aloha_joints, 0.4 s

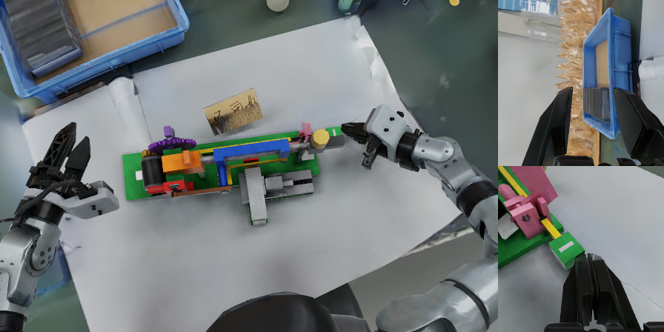R joints -37 -72 63 24 68 -23 36, 303 -226 26, 61 60 -52, 69 -73 -2, 0. L joints -87 94 -95 3 -13 -23 8, 377 192 185, 82 -51 -26, -31 -2 -95, 36. Camera 155 4 824, 17 -5 -98, -30 -95 0
[-1.511, 1.637, -1.650, 0.047, -0.221, -0.409, 0.141, 0.44, -0.639, -1.254, 1.092, 0.413, 1.185, -0.396, 0.629, 0.00]

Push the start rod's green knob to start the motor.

[-1.511, 1.637, -1.650, 0.047, -0.221, -0.409, 0.141, 0.44, -0.648, -1.251, 1.099, 0.368, 1.171, -0.382, 0.604, 0.00]
